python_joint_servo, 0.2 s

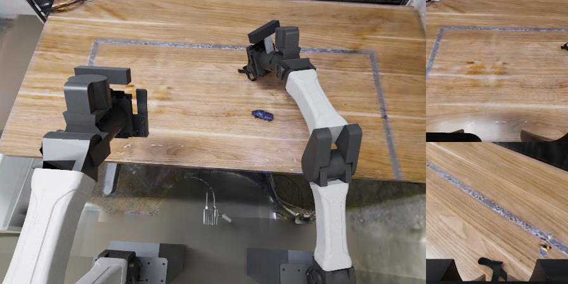R joints 11 150 133 -22 -21 -17, 637 -77 61, 65 49 -59, 61 -79 1, 28. L joints -1 73 71 -41 -1 0, 336 245 228, 73 0 -69, -1 -100 0, 74. Camera 71 43 797, 36 0 -93, 5 -100 2
right.servo_j([0.197, 2.612, 2.322, -0.388, -0.360, -0.295])
right.gripper.move(0.028)
left.servo_j([-0.017, 1.272, 1.239, -0.723, -0.015, -0.009])
left.gripper.move(0.074)

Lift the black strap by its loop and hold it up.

right.servo_j([0.203, 2.674, 2.322, -0.375, -0.360, -0.284])
